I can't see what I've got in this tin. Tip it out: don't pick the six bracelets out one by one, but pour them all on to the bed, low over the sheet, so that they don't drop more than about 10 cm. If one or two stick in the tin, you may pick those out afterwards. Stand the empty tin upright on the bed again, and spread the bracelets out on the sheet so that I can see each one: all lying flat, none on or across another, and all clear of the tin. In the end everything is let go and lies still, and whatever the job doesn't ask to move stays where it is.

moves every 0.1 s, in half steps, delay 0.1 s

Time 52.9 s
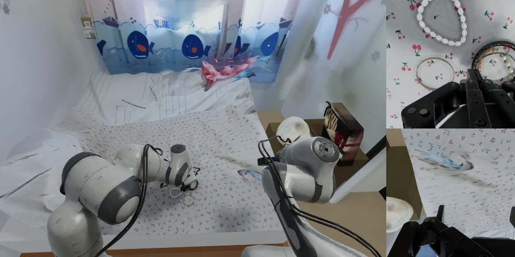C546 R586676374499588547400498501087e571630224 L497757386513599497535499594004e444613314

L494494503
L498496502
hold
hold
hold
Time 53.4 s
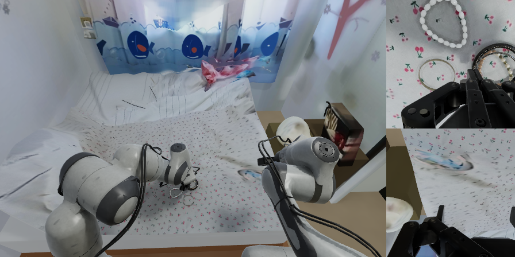C546 R586676374499588547400498501087e571630224 L496756386511599497535499594004e443613314

hold
hold
hold
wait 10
L502502526500494502497
L504504550500490502497
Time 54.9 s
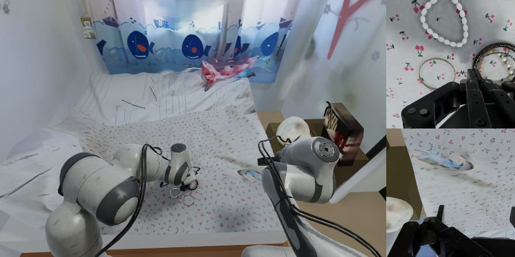C546 R586676374499588547400498501087e571630224 L496756387511599497534499594004e444614315

L506506577498486504497
L508508593498482504497
L508510577498486504497
L509512579498486504497
L509514581498484504497
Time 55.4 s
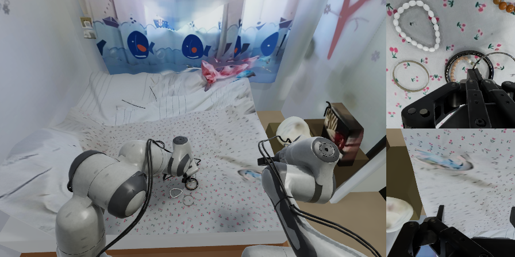C546 R586676374499588547400498501087e571630224 L497755400510600498525500597004e447617320

L507514583498482504497
L507516581498480504497
L504528567498486502497
L504540552498492502497
L503542532
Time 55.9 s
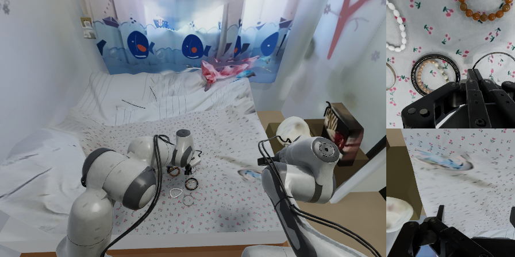C546 R586676374499588547400498501087e571630224 L498758412508600499516500599004e451623326

L502538518
L503526510
L503516506
L503508506498498498518
L504504504498498496518
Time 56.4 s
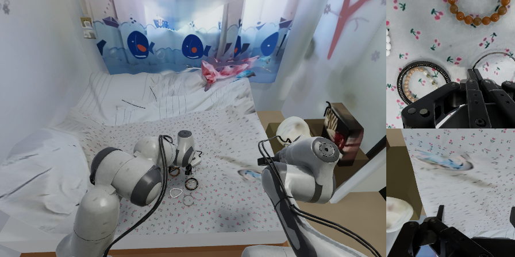C546 R586676374499588547400498501087e571630224 L498762414506600498516501599005e453626330

L504504504498498496516
L502502502498498496506
L502484498
L502464494
L506456478498486500500
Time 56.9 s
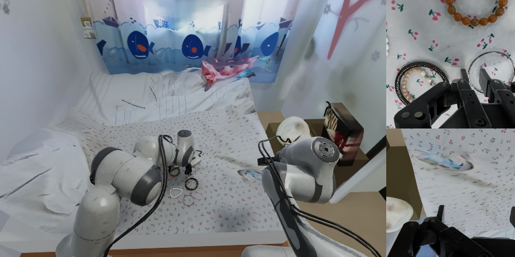C546 R586676374499588547400498501087e571630224 L497762415507600498516501599022e453626329

L508452458498474504500
L507462444499466506507
L503476436501466508507
L497488444501476506505
L489502459502486504500
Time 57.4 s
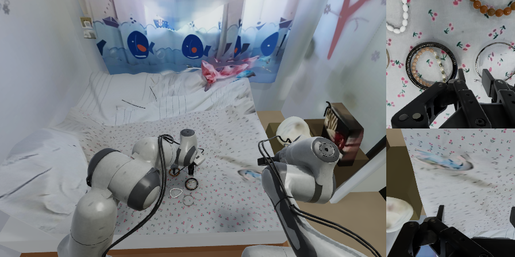C546 R586676374499588547400498501087e571630224 L501757409505600498498502600029e453624326

L486512477502494502500
L483514487
L487514493
L492516495
L494516498
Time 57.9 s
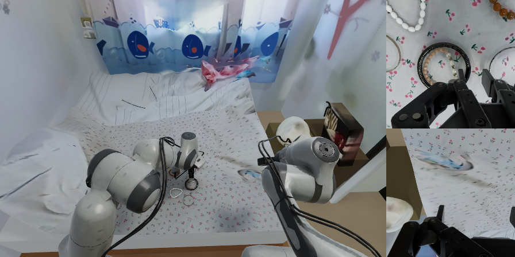C546 R586676374499588547400498501087e571630224 L500759407504600497496503600029e454623325

L496520498
L496522498
L498520496
L500514496
L500508496
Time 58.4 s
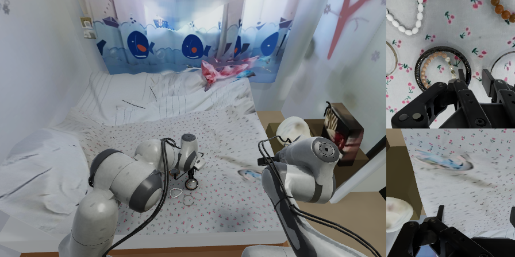C546 R586676374499588547400498501087e571630224 L499762407503600497496503600029e454624325

L502504496
L502502496
L502502496
L502502494
L501502492
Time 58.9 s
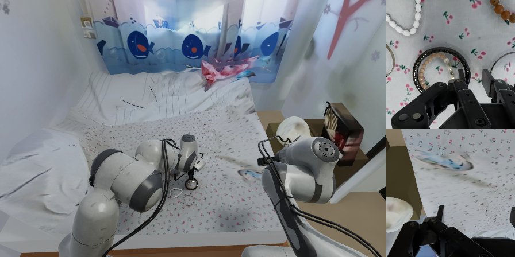C546 R586676374499588547400498501087e571630224 L499763407503600498496502600029e455624326

L501500494
L500498496
L500496498
L500494498
L500494498
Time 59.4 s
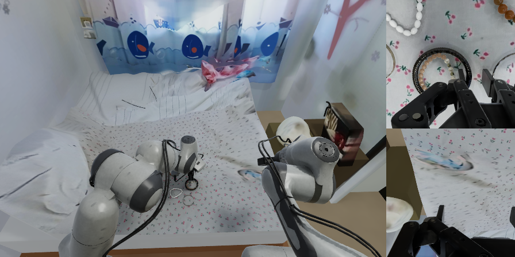C546 R586676374499588547400498501087e571630224 L499763406504600499495501600029e455624325

L500494498
L500496498
hold
hold
hold
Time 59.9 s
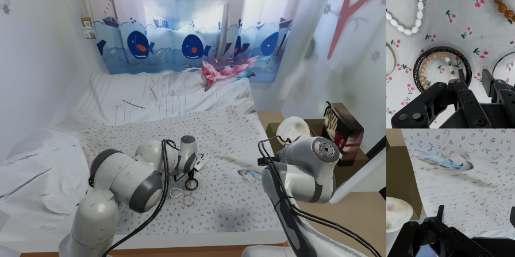C546 R586676374499588547400498501087e571630224 L499763406504600499495501600029e455624325

hold
L498504500
L500506500
L500506500500500500472
L500504500500500500472
L500504502500500500475
L500504502500502500485
L500504504500502500492
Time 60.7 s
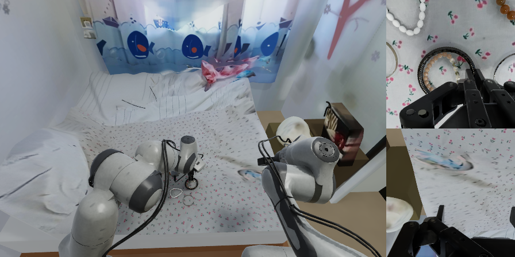C546 R586676374499588547400498501087e571630224 L499763406504600498495502600008e454624325

L500504504500502500493
L500504504500500500493
L500502504
L500504504
L500504504
L500502504
L500494504
L500486504
L500470504
L500452504
L500454502
L498462498
